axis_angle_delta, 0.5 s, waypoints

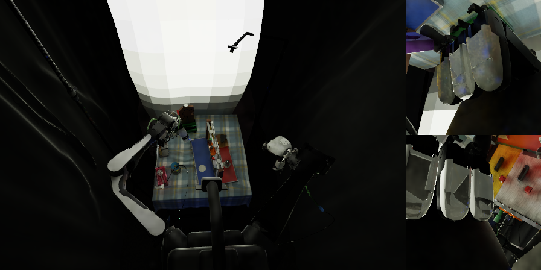R 362 -324 124, -6 46 -89, -94 -33 -11, 85, tips 37 131 72, 41 19 87, 26 79 3, 39 82 -12, 57 74 -22. L 493 103 108, -31 -70 -65, 76 23 -61, 27, tips 23 -99 80, 24 -50 85, 19 -76 14, 35 -76 4, 52 -75 -7. Camera -126 46 1162, 52 -3 -85, -4 -100 1

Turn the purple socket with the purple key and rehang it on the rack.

right position: 0.0 0.0 0.0; gripper: 8.8; thumb: 0.0 0.0 0.0; little: 0.0 0.0 0.0
left position: 1.4 5.6 -1.7; rotation: 0.90 -0.26 -0.35 34.1; gripper: 0.4; thumb: 0.0 0.0 0.0; index: 0.0 0.0 0.0
